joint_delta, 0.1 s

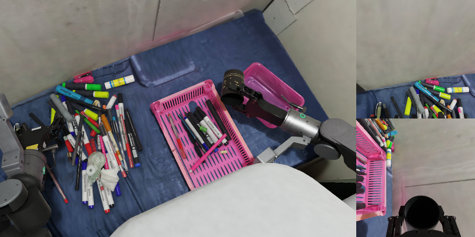R joints -43 43 3 -100 -60 -26 -30, 339 -243 166, 83 55 -7, 13 -8 99, 57. L joints 8 17 3 -125 -25 61 7, 460 205 213, 78 -15 -61, -16 -99 3, 70. Camera 102 29 906, 31 -15 -94, -44 -90 0

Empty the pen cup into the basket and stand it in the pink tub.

R471507527499662452577459
